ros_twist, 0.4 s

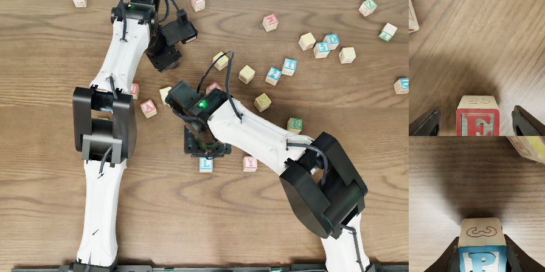R 295 31 27, -1 1 -100, 0 -100 -1, 30. L 546 124 31, 19 -29 -94, -86 -51 -2, 55. Camera 35 63 900, 32 -3 -95, -1 -100 3

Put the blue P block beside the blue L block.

right_twist: {linear: {x: -0.004, y: 0.001, z: 0.002}, angular: {x: 0.02, y: 0.01, z: 0.00}}
right_gripper: {position: 0.015}
left_twist: {linear: {x: 0.001, y: -0.001, z: -0.001}, angular: {x: 0.00, y: 0.00, z: 0.00}}
left_gripper: {position: 0.055}
